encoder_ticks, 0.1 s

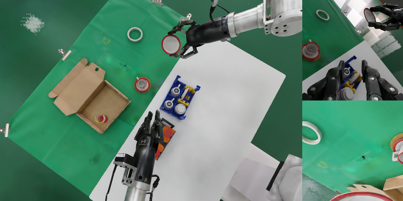R joints 38 64 -125 100 71 -34 -116, 518 -237 285, 67 35 -65, -61 76 -22, 85. L joints -35 -52 122 -85 -122 52 -45, 410 49 300, 32 -85 -41, -61 -52 60, 28. Camera 402 84 886, 8 -13 -99, -83 -55 0
2485,2777,629,3181,2860,1660,724,85,1654,1452,3434,1075,661,2644,1531,28

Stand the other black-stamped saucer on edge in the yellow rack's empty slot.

2466,2780,622,3204,2865,1686,684,71,1615,1460,3455,1091,669,2666,1488,27
